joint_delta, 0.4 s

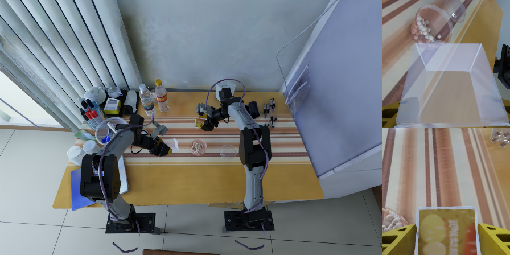R joints 9 128 105 -53 -47 -68, 452 -65 105, 5 75 -66, 99 -10 -4, 55. L joints -5 100 65 -51 56 35, 301 95 124, -3 -82 -56, -66 -41 63, 55. Camera -80 -13 971, 50 0 -87, -2 -100 -1

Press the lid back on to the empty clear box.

R573440410555499512490 L535470421591483659490
